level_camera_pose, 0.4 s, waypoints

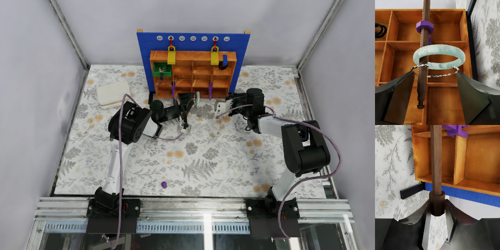R 206 866 640, -49 46 74, 0 -85 52, 21. L 24 887 641, 94 -1 35, 0 100 2, 65. Camera 981, 0 87 50, 100 0 0
R552717410451546574500415552021 L506722410594499535500600502065

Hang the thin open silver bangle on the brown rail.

R551717410451546574500415553009 L506722410594499534501600501054
